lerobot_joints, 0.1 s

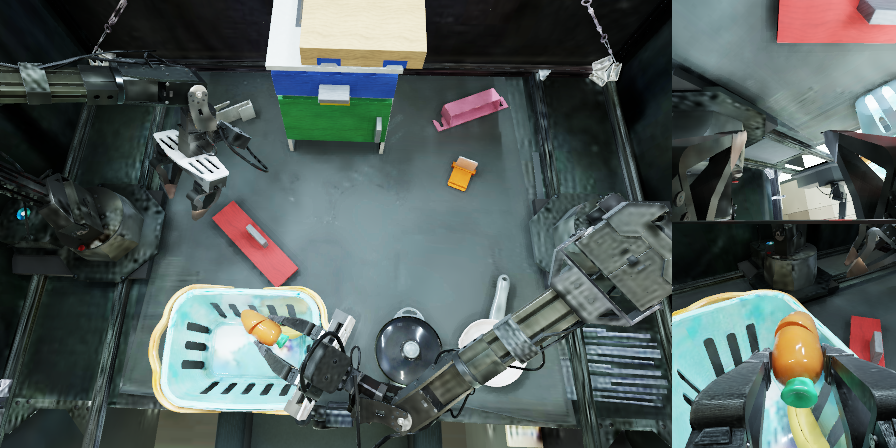R joints 37 35 -6 -95 63 118, -198 111 169, 45 88 -17, 89 -45 1, 33. L joints 29 -8 38 -18 87 -15, 23 291 120, -50 25 -83, -62 -77 14, 63. Camera -244 3 777, 34 2 -94, 3 -100 -1
{"right_j1.pos": 36.9, "right_j2.pos": 35.0, "right_j3.pos": -6.3, "right_j4.pos": -94.6, "right_j5.pos": 63.3, "right_j6.pos": 117.9, "right_grip.pos": 53, "left_j1.pos": 29.4, "left_j2.pos": -7.6, "left_j3.pos": 38.3, "left_j4.pos": -18.2, "left_j5.pos": 86.9, "left_j6.pos": -14.7, "left_grip.pos": 99}

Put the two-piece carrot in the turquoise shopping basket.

{"right_j1.pos": 36.9, "right_j2.pos": 35.0, "right_j3.pos": -6.3, "right_j4.pos": -94.6, "right_j5.pos": 63.3, "right_j6.pos": 118.0, "right_grip.pos": 88, "left_j1.pos": 29.4, "left_j2.pos": -7.6, "left_j3.pos": 38.3, "left_j4.pos": -18.2, "left_j5.pos": 86.9, "left_j6.pos": -14.7, "left_grip.pos": 100}
